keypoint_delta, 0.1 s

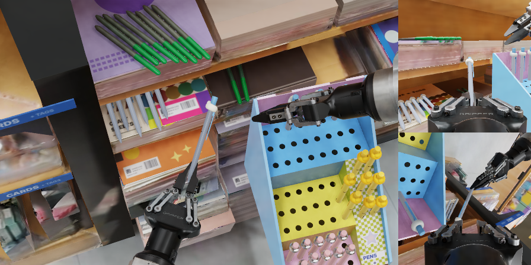R 98 897 487, -83 54 13, -50 -62 -60, 27. L -10 999 446, 31 10 94, 95 3 -31, 9. Camera 1162, 0 89 46, 100 0 0

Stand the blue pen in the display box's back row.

R485505507493497490493487486 L484498494503485498521485494
